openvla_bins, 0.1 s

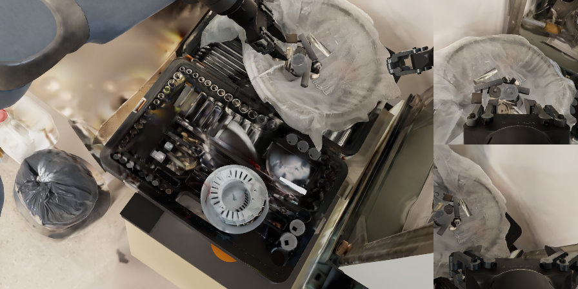R 356 -156 799, 11 -17 98, 96 -23 -15, 103. L 135 -195 928, 63 35 70, -1 90 -44, 44. Camera 870, 15 -33 -93

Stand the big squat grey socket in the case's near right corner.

128 128 128 128 128 128 255 128 129 129 128 128 127 109
